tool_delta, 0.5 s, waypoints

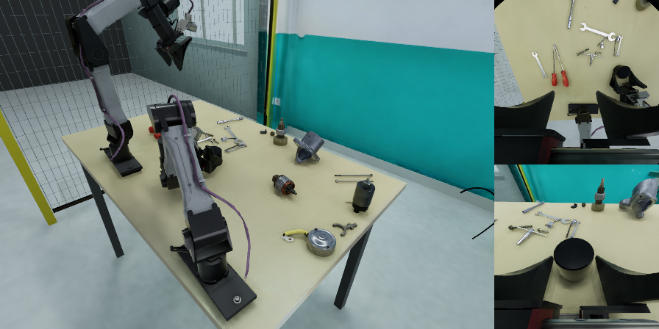R -132 496 853, 64 -1 77, 77 1 -64, 87. L -273 215 1063, 37 87 31, 62 1 -78, 87. Camera 529, 0 53 85, 100 0 0

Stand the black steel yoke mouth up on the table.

R496500508502500500500 L500500500
